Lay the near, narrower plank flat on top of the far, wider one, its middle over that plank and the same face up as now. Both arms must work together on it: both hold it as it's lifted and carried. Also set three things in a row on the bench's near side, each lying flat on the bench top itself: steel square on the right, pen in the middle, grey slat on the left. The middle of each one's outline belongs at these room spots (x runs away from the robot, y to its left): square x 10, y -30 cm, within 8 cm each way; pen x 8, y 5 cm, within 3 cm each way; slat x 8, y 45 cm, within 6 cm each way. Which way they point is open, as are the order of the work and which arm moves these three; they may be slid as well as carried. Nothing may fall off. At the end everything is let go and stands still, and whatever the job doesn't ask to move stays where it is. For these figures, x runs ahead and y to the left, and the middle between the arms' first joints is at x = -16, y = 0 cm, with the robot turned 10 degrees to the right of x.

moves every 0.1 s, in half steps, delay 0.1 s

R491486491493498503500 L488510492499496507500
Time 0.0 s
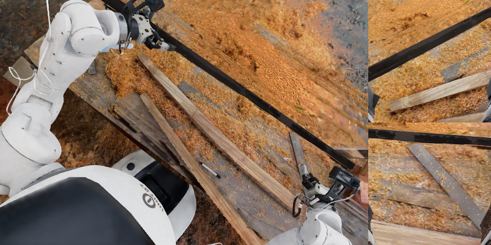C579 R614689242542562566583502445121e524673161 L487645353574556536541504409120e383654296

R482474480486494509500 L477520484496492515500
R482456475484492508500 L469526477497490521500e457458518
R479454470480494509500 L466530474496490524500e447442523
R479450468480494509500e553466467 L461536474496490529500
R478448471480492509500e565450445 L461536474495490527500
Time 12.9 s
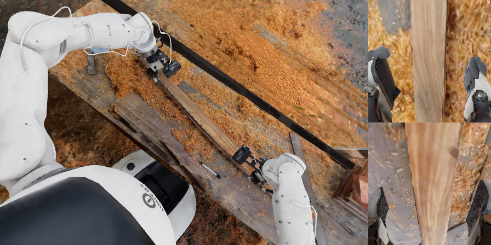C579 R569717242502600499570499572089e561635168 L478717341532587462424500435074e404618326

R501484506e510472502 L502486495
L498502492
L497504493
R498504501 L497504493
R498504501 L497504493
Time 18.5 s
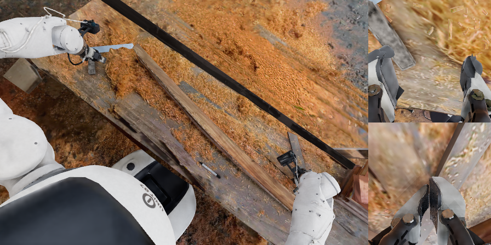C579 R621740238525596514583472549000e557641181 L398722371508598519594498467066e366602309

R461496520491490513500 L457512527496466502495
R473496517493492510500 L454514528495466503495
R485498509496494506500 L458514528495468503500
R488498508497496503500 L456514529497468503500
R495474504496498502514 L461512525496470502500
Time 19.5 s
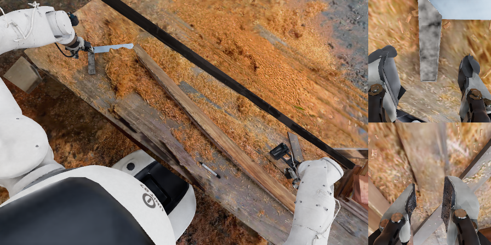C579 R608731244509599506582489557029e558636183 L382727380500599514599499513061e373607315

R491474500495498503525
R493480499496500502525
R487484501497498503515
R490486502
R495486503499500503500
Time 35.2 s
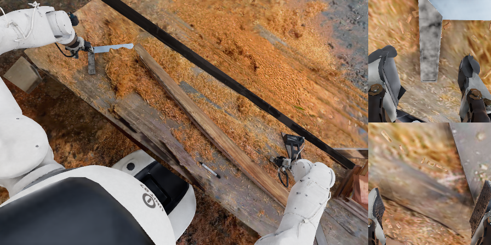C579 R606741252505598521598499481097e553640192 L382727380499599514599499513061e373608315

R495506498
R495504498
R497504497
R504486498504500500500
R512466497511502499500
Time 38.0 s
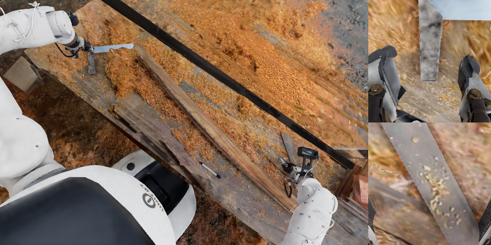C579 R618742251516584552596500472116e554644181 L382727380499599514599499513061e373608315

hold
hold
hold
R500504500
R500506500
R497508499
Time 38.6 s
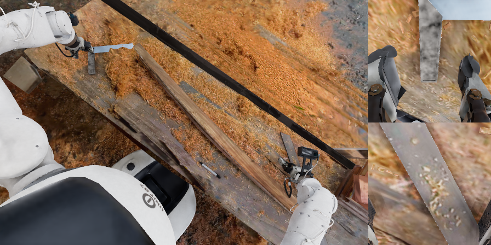C579 R618742251516584552596500472116e554645182 L382727380499599514599499513061e373608315

R497508497
R496508495
R496508495
R496508495
R496508495
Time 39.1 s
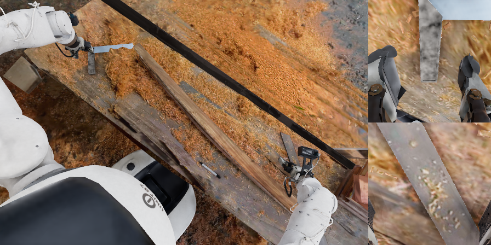C579 R619742252516583553596500472117e553645183 L382727380499599514599499513061e373608315

R495508494
R495508494
R493508494
R495508494
R495508494
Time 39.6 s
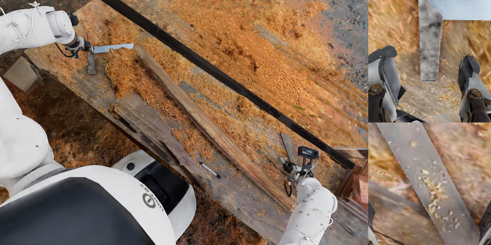C579 R619742252516583553596500471117e553645183 L382727380499599514599499513061e373608315

R495508494
R495508494
R495508494
R495508494
R488508492488498503500
R480508490478498506500
R475506489477498506500
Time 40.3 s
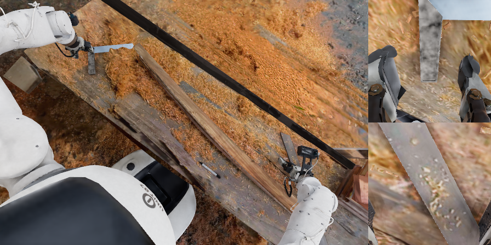C579 R618743251515586549596499472117e554644184 L382727380499599514599499513061e373608315

R475504494479496507500
R478504495483494506500
R480502496484494503500
R486500498492496502500
R487500501494494501500
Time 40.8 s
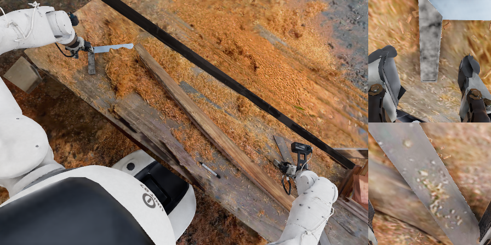C579 R612744249509593534597499475118e554643187 L382727380499599514599499513061e373608315

R488502497492494502500
R489502496490494502500
R488502497490494502500
R485502496490494502500
R488500497494496501500
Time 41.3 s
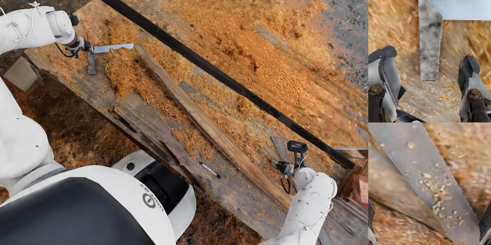C579 R610744248507596528598499480118e553642189 L382727380499599514599499513061e373608315

R493500499
hold
hold
hold
R501500511506498499500
R504500522514498498500
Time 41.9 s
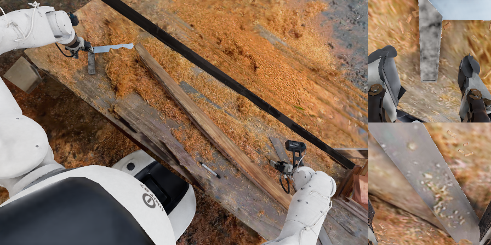C579 R608744249506596527598499482117e554642188 L382727380499599514599499513061e373608315

R500498529513498499491
R494496529508498498491
R489496534506498499489
R487498533506496499493
R478498519504490498488
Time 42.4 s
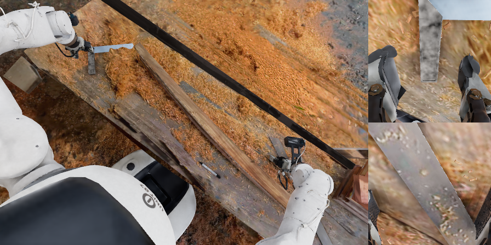C579 R607743256506593535599500484107e553642189 L382727380499599514599499513061e373608315

R472498502500486500490
R468498488498482501486
R469498481497480499490
R476498481497482499488
R483498482498486501492
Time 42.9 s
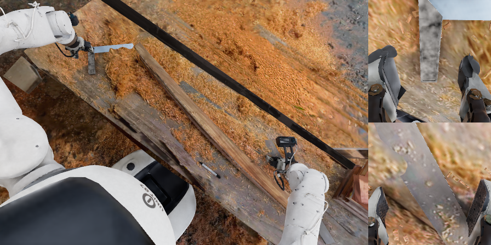C579 R600742256501593536600499498089e556640183 L382727380499599514599499513061e373608315

R494472487497490499494
R506444493495492498500
R517440494489486496493
R521456488485476496493
R522472481483474492490
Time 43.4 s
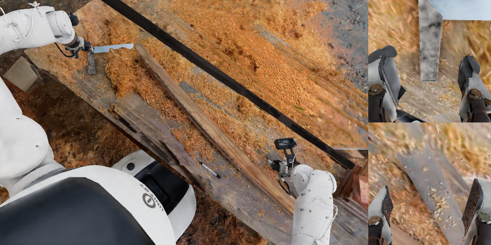C579 R598735252497596529599500511078e560635179 L382727380499599514599499513061e373608315

R524476480482476491494e500488515
R519478480482474491491
R517476485485474492494
R518476483484474490491
R521478479483474488494
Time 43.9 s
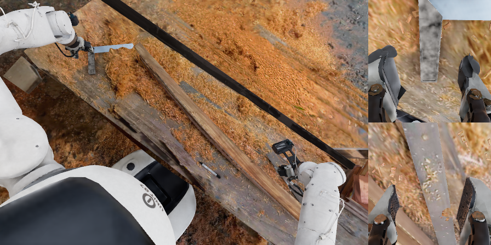C579 R602731246498599513594497534066e560632183 L382727380499599514599499513061e373608315

R517480483486476489492
R514480487489480490495
R508486494495488494500
R508492498
R505496502
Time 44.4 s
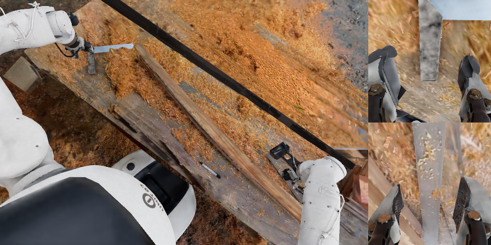C579 R604727242505600501586495551057e561629183 L382727380499599514599499513061e373608315

R505494502
R505494502
R505494502
R505496502
R505496502
R505496502
R505494502
R503494503
R503496503
R503496503
R503496501
R501498502
R503496503
R503496503
R503496503
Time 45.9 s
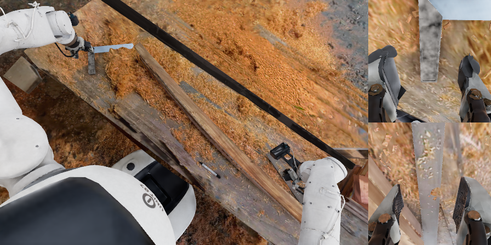C579 R605727242505600502586495552057e561629184 L382727380499599514599499513061e373608315

R502496504
R502498504
R501518502499500503500
R501540502
R502554499
R501556497498500501500
R501542497
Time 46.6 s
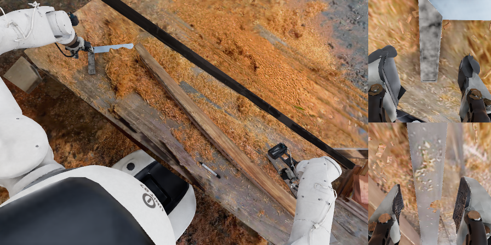C579 R605735242504600501585496552057e557633189 L382727380499599514599499513061e373608315

R499530498
R502518499
R502512499
R503504501500500500460
R503500501500500500460
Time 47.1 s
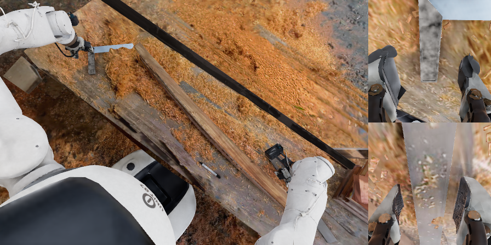C579 R605741242504600501585497552057e552638195 L382727380499599514599499513061e373608315

R501500502500502500460
R500500500500502500465
R500500500500500500465
R500500500502500499465
R502490504502494499490
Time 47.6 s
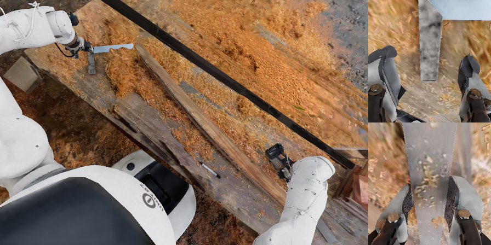C579 R605741242504600500585497552036e552638196 L382727380499599514599499513061e373608315

R504478505501488502490e515476493
R509442509501490502490
R518412509499494498490
R516398510
R508398512
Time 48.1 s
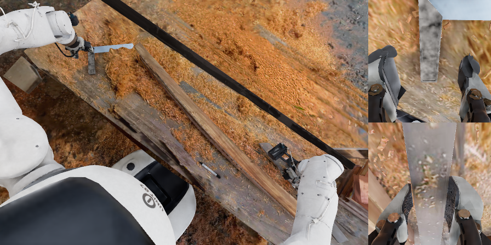C579 R606730242503600499582498557036e558630191 L382727380499599514599499513061e373608315

R504414509
R506428508
R505460506
R507482506
R503494503
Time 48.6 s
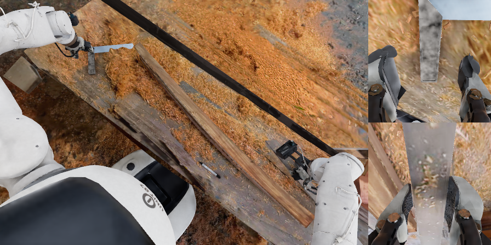C579 R606715243503600500582498558036e563620184 L382727380499599514599499513061e373608315

R503496503
R503496503
R503494503
R503494503
R503494503
R503494503
R503494503
R503496501
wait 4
R477500508502502499490
R457500516502504499490
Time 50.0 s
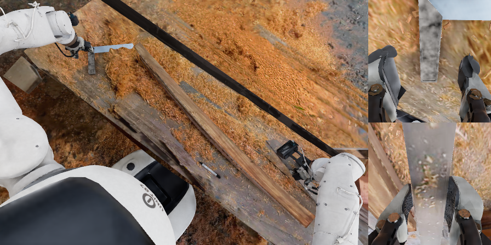C579 R606714243503600501582497557036e563620184 L382727380499599514599499513061e373608315

R436500523500504500490
R432498525500506500490
R430500524
R432500520498504501490
R430500521498506501490
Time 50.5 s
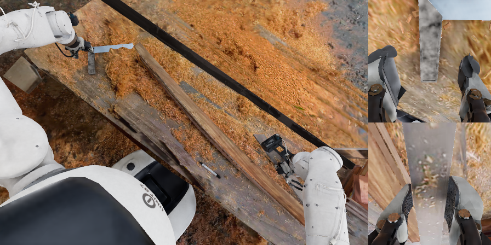C579 R591714249504600501585496553036e564618181 L382727380499599514599499513061e373608315

R430500526500506500490
R429500527501504502490
R428500525501504502490
R428500525500504500490
R428502525500504500490
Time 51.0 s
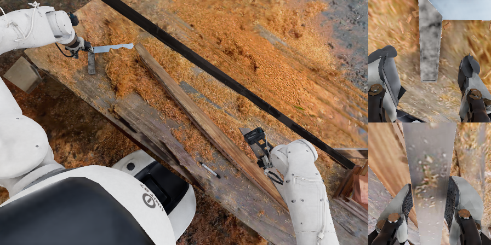C579 R574714254504600500588496547036e563618183 L382727380499599514599499513061e373608315

R426502526501506502490
R427502523501506502490e492518517
R427502523500504500490e490518520
R425502524501504502490
R425502524499504503490
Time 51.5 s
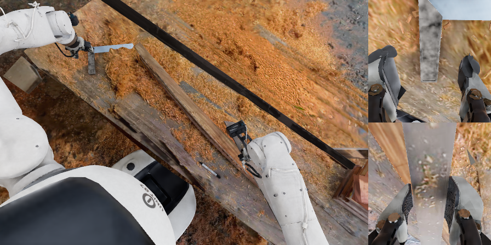C579 R557714260504600501591496542036e561621188 L382727380499599514599499513061e373608315

R427502523498506501490
R425502524500506500490
R427502523501504502490
R427500523501504502490
R427500523500506500490
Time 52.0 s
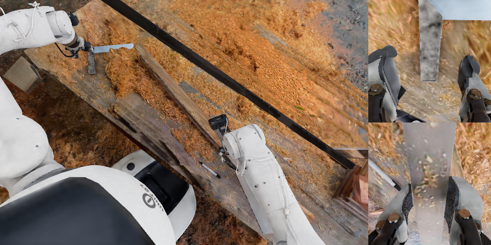C579 R539714266504600500593496536036e558623196 L382727380499599514599499513061e373608315

R427502523498506501490
R427502523499504503490e475498545
R427502523501506502490e472494544
R433500522499506498490
R431502523499504498490
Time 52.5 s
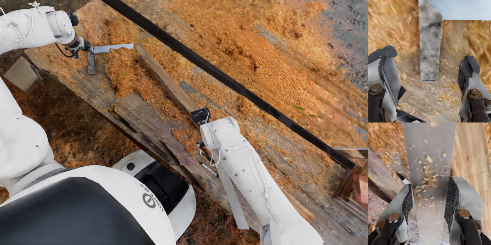C579 R522714272503600500595497530036e552624206 L382727380499599514599499513061e373608315

R427502523500506500490
R427502523501506502490
R429502522501506502490
R427502523498506501490e456498543
R426502521498506501490e454496543
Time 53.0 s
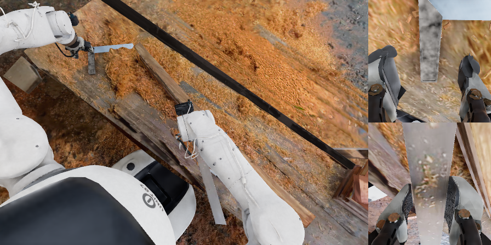C579 R504714278504600500597497525036e543626215 L382727380499599514599499513061e373608315

R434508524502504499490
R435514521500506500490
R443536515
R454554510498504501490
R475568503
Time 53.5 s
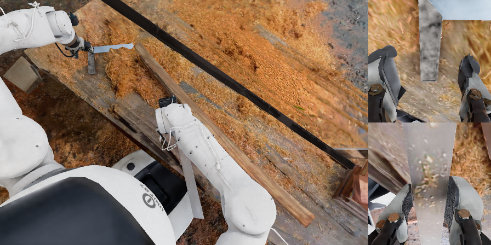C579 R489718283503600500598497520036e531629223 L382727380499599514599499513061e373608315

R487572500
R497574497
R496574495
R496560495
R496544495
